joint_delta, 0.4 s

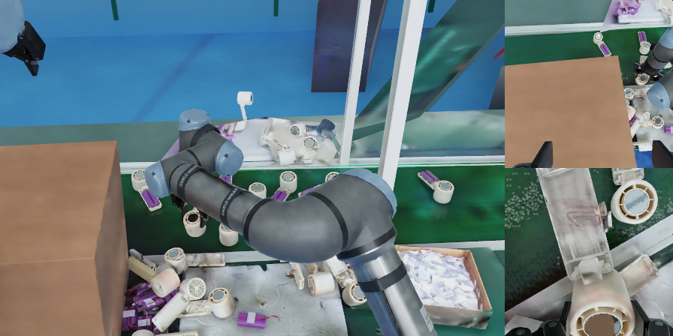R joints -52 -134 -59 -77 95 67, 677 103 140, -5 7 -100, -49 -87 -3, 56. L joints 71 -101 46 -61 -82 -16, 382 342 733, 46 -1 -89, -2 -100 0, 88. Camera -400 -29 1120, 80 -2 -60, -2 -100 0

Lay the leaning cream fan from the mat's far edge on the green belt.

R455371659462569562460
